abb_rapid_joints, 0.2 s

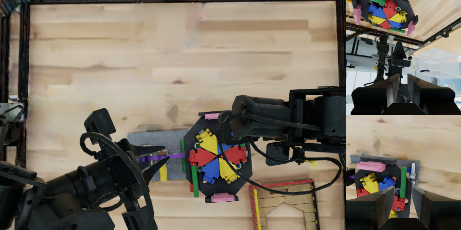R joints -4 88 86 -74 -1 -100, 19 -141 218, -1 24 -97, 12 -96 -24, 25. L joints -16 92 102 -52 -31 -27, -33 33 363, 32 -76 -57, 91 41 -4, 13. Camera 3 -4 870, 5 3 -100, 0 -100 -3
T_ROB_R: MoveAbsJ [-3.7,87.8,85.7,-73.6,-1.3,-100.3], vmax, fine, tool0;
T_ROB_R: g_MoveTo 25.3;
T_ROB_L: MoveAbsJ [-16.5,92.2,102.1,-52.1,-31.3,-27.2], vmax, fine, tool0;
T_ROB_L: g_MoveTo 12.8;

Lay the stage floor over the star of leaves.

T_ROB_R: MoveAbsJ [4.9,87.8,82.2,-75.3,-0.4,-108.9], vmax, fine, tool0;
T_ROB_R: g_MoveTo 25.9;
T_ROB_L: g_MoveTo 12.4;
